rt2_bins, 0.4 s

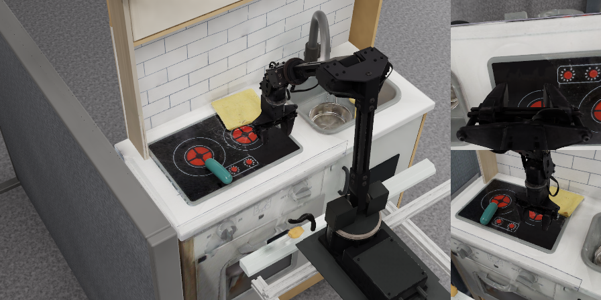R 268 -18 118, 0 -3 -100, 5 100 -3, 43. Camera -501 575 1108, 58 -36 -73, -53 -85 0

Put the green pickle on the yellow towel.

0 130 198 129 128 126 153 33
